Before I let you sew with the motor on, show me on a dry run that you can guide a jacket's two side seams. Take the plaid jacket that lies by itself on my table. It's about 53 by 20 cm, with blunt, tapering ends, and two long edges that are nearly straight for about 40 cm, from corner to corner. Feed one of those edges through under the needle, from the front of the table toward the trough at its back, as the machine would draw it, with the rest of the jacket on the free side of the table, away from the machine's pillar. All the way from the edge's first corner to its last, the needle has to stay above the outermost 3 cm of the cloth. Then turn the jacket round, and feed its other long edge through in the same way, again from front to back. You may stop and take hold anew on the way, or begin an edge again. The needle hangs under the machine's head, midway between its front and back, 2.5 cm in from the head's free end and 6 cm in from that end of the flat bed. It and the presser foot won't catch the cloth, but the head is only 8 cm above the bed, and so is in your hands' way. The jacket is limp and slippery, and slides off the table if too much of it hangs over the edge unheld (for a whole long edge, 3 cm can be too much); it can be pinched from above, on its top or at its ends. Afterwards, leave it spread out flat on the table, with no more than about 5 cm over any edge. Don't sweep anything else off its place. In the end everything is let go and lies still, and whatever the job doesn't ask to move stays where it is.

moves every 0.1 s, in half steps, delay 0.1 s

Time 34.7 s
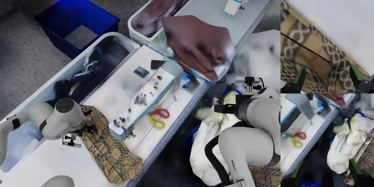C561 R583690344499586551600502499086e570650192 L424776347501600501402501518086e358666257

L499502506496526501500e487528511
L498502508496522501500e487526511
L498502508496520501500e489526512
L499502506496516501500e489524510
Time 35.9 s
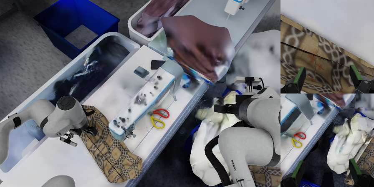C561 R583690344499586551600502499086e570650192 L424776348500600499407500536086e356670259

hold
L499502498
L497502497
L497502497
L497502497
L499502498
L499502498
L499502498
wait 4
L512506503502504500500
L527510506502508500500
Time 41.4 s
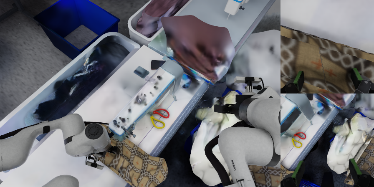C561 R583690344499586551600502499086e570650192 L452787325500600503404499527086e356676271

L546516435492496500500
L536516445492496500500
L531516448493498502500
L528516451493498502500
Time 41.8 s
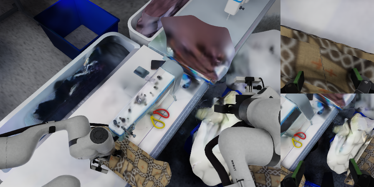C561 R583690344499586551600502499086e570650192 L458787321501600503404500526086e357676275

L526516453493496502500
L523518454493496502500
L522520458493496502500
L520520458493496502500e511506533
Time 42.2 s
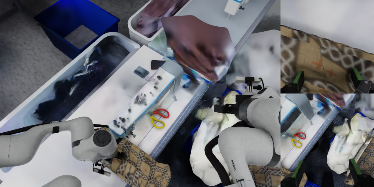C561 R583690344499586551600502499086e570650192 L461787318501600503404500527086e358676277

L520522460493496502500e512506534
L515524462493496502500
L508524465491496502500
L504524468491496502500
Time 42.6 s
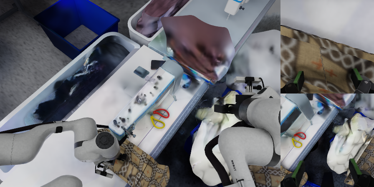C561 R583690344499586551600502499086e570650192 L463788317501600503404500527086e359676280

L501524469491496502500
L501524469491496502500
L501524469491496502500
L501524469491496502500
L501524469491496502500
L501526469491496502500
L501526471491496502500
L501524471491496502500
L501524471491496502500
L501524471491496502500
L508524465491496502500
L518522461491498502500
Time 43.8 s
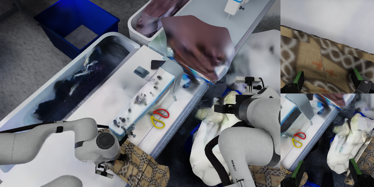C561 R583690344499586551600502499086e570650192 L464788316501600503404500527086e359676281

L532522454491502502500
L544522447491504502500
L557522444491504502500
L565520442491506502500
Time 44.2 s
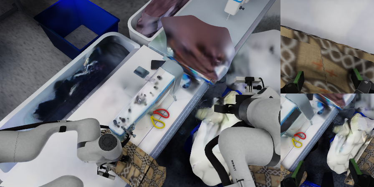C561 R583690344499586551600502499086e570650192 L467788315501600503404500529086e361676285

L569518442491506502500
L573516443491506502500
L552516455491502504500
L549516458491500504500
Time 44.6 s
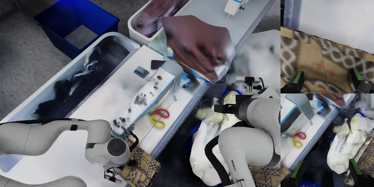C561 R583690344499586551600502499086e570650192 L476788310501600503406500533086e366677294

L545516459491498502500
L542514461491498502500
L531514464491498502500
L529514466491496502500
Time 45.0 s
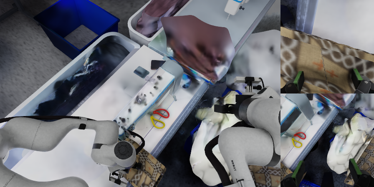C561 R583690344499586551600502499086e570650192 L482788307501600503406500535086e370678301

L526516467491496502500e530518540
L524516467491496502500e530518540
L525518465491496502500
L525518465491496502500
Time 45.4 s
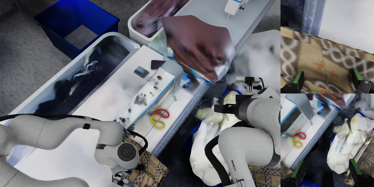C561 R583690344499586551600502499086e570650192 L485788306501600504407500535086e373679305

L525518465491496504500
L522518468489496504500
L515518471489494504500
L511518472489494502500
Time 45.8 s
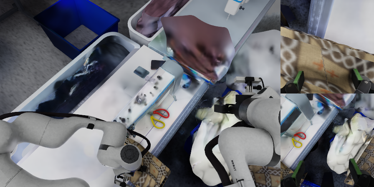C561 R583690344499586551600502499086e570650192 L488788305501600504407499536086e376679307

L508516473489494502500
L506516473489494502500
L506516473489494502500
L506518475489494502500
L506518475489496502500
L506518475489496502500
L506520475489496502500
L506520475489496502500
L506520475489496502500
L506520475489496502500
L496520481489496502500
L489522487489496502500
L474522496489498502500
L461524507489498502500
L444524511489498502500
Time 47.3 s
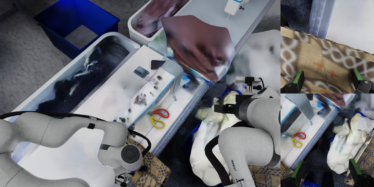C561 R583690344499586551600502499086e570650192 L488788305501600504407500536086e376679307

L428526516491498504500
L416528517493496504500
L412528516492496506500
L410528516492498506500
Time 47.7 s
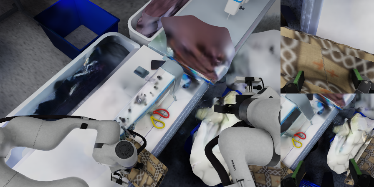C561 R583690344499586551600502499086e570650192 L483788308503600502407502536086e370679301

L410528516494498507500
L408530517494498509500
L407530519496498509500
L407530521496498509500
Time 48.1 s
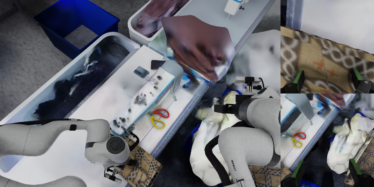C561 R583690344499586551600502499086e570650192 L476787311504600501407503535086e363679292

L407530521496498509500
L406530523496498509500
L404530524495498511500
L405528527495496511500e494460447
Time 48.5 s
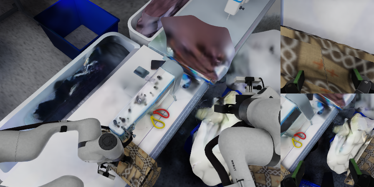C561 R583690344499586551600502499086e570650192 L469787315505600502407504536086e359678283

L405528529493496511500
L402528532493496511500
L401528534493494511500
L415526527493494511500
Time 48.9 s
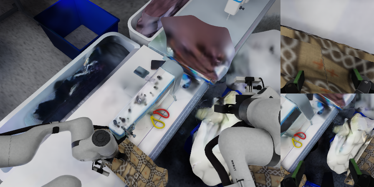C561 R583690344499586551600502499086e570650192 L462787319505600502407504536086e357676277

L418526526493494511500
L422526525493496511500
L425524523493496511500
L434524519493496511500
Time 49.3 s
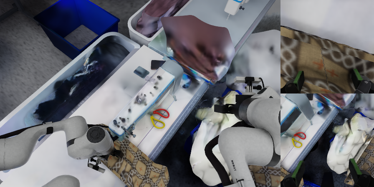C561 R583690344499586551600502499086e570650192 L457787323504600503406503535086e356675272

L437522516493496511500
L437522516493496511500
L437522516494496509500
L434520517494496509500
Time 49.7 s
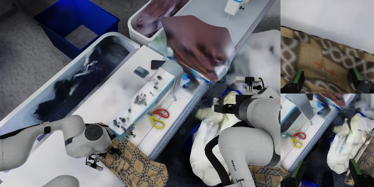C561 R583690344499586551600502499086e570650192 L454788325504600502406503534086e356675271

L434520517494496509500
L439520514492496508500
L446520510492496508500
L453520505494496509500
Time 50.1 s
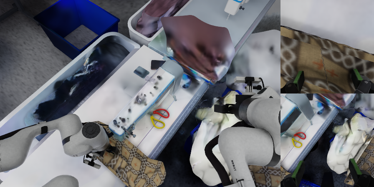C561 R583690344499586551600502499086e570650192 L451788327503600502406502534086e356674269

L456518502494498509500
L459518500494498507500
L459518500494498507500
L459516499494498507500
L461516499494498507500
L461516499494498507500
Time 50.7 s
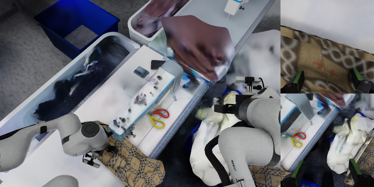C561 R583690344499586551600502499086e570650192 L450788327503600502406502534086e356674268

L461516499494496507500
L461516499494496507500
L461516499494496507500
L464516497494498507500
L464516497494498507500
L464518497494498507500
L456516502494496507500
L449518508494494507500
L435518515494492507500
L425518521492492506500
L415518527492492506500
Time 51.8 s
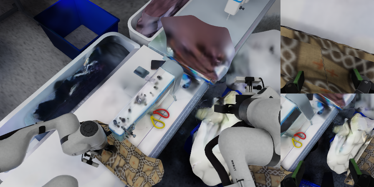C561 R583690344499586551600502499086e570650192 L448788329503600502405502533086e355674267

L408518532492494506500
L408518534494494507500
L408520534494494507500
L408522534494494507500
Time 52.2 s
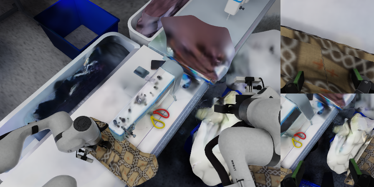C561 R583690344499586551600502499086e570650192 L440787334502600502405501531086e355674263

L412522532493494504500
L413524531493494504500
L413524531493494504500
L413524531495494505500
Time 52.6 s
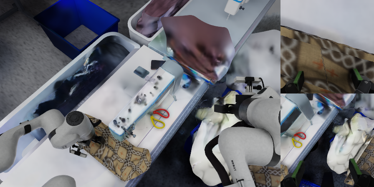C561 R583690344499586551600502499086e570650192 L431788340502600502404501529086e354673260

L413524531495496503500
L415526527493496502500
L423526523493496502500
L430526516493496502500
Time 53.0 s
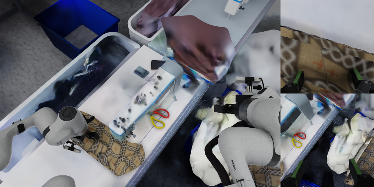C561 R583690344499586551600502499086e570650192 L423788345501600502404500528086e354674259

L445526507493496502500
L450526504493496502500
L452526501493496502500
L452526501493496502500
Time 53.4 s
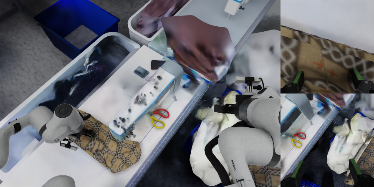C561 R583690344499586551600502499086e570650192 L418788348501600502404500527086e354674258

L451528501493496502500
L451528501493496502500
L451528501493496502500
L453528499493498502500
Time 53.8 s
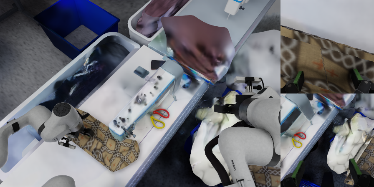C561 R583690344499586551600502499086e570650192 L416788349501600502404500526086e354674258

L458528496494498501500
L463528491494498501500
L467528490494498501500
L470528489494498501500
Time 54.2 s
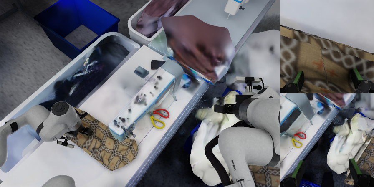C561 R583690344499586551600502499086e570650192 L414788351501600502404500526086e354674258

L470528489494498501500
L470528489494498501500
L472528489494498501500
L472530487493498502500
L472530487493498502500
L472530487494498501500
L472530487494498501500
L472530487494498501500
L462530489493498502500
L451530490493498502500
L433530494493498502500
L420530497494496501500
L410530497494496501500
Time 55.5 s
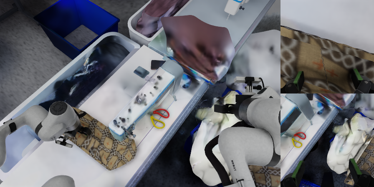C561 R583690344499586551600502499086e570650192 L412788351500600503404500526086e354674257

L408530497494496501500
L413530496491498502500
L423532494491498502500
L433532494491498502500e494514492
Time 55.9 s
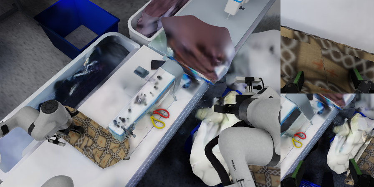C561 R583690344499586551600502499086e570650192 L402788353500600503403500526086e354674254

L448532492492498500500e495516497
L455532491492498500500
L459532492492498500500
L458532494492498500500
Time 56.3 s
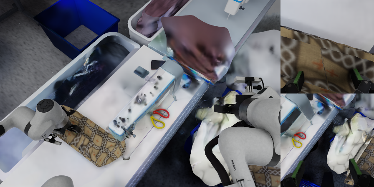C561 R583690344499586551600502499086e570650192 L398788355500600503403499525086e353674253

L458532494492498500500
L458534496492498500500
L460534497492498500500e489532502
L466534494492498500500e489532502
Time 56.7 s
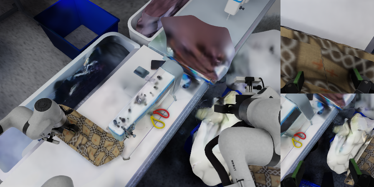C561 R583690344499586551600502499086e570650192 L395788356500600503403499525086e353674253

L471534491492498500500
L476532488492498500500
L476530488492498500500
L476528488492498500500
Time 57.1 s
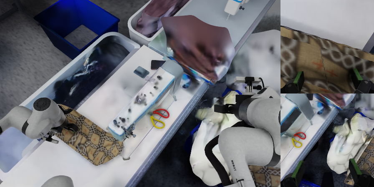C561 R583690344499586551600502499086e570650192 L394788356500600503403499525086e353675253

L476528488492498500500
L476526488492498500500
L477526486492498500500
L477524486492498500500
L479524487492498500500
L479524487492498500500
L479524487492500500500
L480524481492494500500
L481524475492488500500
L486524466492478500500
L490526456492470500500
L495526445492462500500
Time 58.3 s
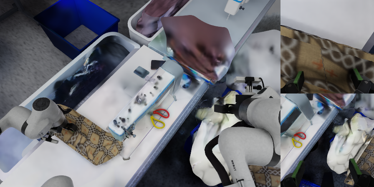C561 R583690344499586551600502499086e570650192 L393788356500600503402499522086e353675252

L500526438492456500500
L507528436492452500500
L512528433492452498500e500508467
L516526434492452498500e499504469
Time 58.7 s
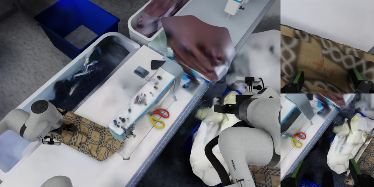C561 R583690344499586551600502499086e570650192 L392788353500600503400500504086e353675248

L518526434492452498500
L521526437492450498500
L523526440492452498500
L523526440490452498500
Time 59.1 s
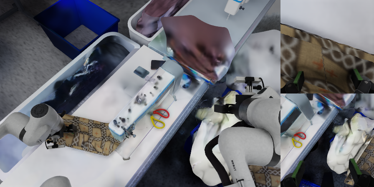C561 R583690344499586551600502499086e570650192 L393788349500600503401500483086e353675244

L523526440490452498500
L522526442490452498500
L524526442492450498500
L524526444492450498500
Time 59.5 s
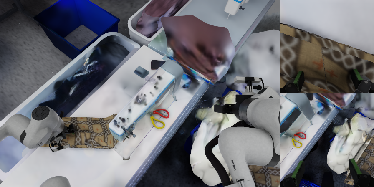C561 R583690344499586551600502499086e570650192 L394788346499600503407501463086e354674242

L524526444492452498500
L523526446493452496500
L523526446493452496500
L523526448493450496500
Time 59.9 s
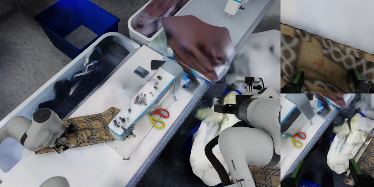C561 R583690344499586551600502499086e570650192 L396788343499600503417501445086e354674241

L525524448493450496500
L526524451493450496500
L526524451493452494500
L526524453493452494500
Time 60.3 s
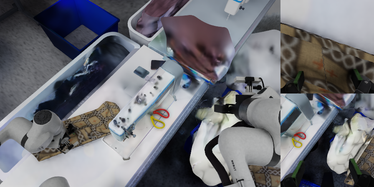C561 R583690344499586551600502499086e570650192 L397788341498600503430501428086e355673239

L526524453493452494500
L528524453493450494500
L529524456493450494500
L529524456493450494500
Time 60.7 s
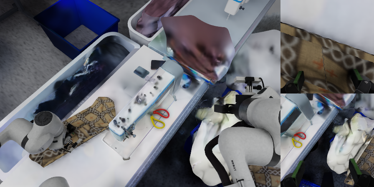C561 R583690344499586551600502499086e570650192 L398788340498600503447502415086e355673238

L531524458493452494500
L531522458493452494500
L531522458493450494500
L530522460493450494500
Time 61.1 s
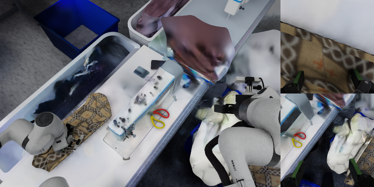C561 R583690344499586551600502499086e570650192 L399788338498600503466502406086e355672238

L530522460493450494500
L530522462493452494500
L532520462493452494500
L532520462495452495500
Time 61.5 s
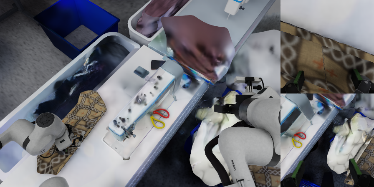C561 R583690344499586551600502499086e570650192 L400788337498600502486502401086e355672238

L531520464495452495500
L529520466495464495500
L526520467493474494500
L524520469493484494500
